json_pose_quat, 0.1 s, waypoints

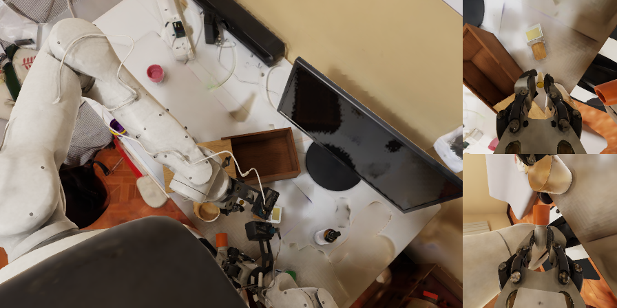R 184 10 130, -28 73 -62, 54 -41 -73, 24. L 303 87 103, 25 -34 -91, -88 -46 -7, 13. Camera 200 -2 1041, 17 22 -96, 79 -61 0
{"right": {"position": [0.184, 0.010, 0.130], "rotation": [0.436, -0.840, -0.322, -0.001], "gripper": 0.024}, "left": {"position": [0.303, 0.087, 0.103], "rotation": [0.079, 0.831, -0.513, 0.200], "gripper": 0.013}}

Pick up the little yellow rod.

{"right": {"position": [0.183, 0.024, 0.132], "rotation": [0.435, -0.840, -0.323, -0.002], "gripper": 0.000}, "left": {"position": [0.314, 0.101, 0.110], "rotation": [0.077, 0.833, -0.511, 0.199], "gripper": 0.000}}
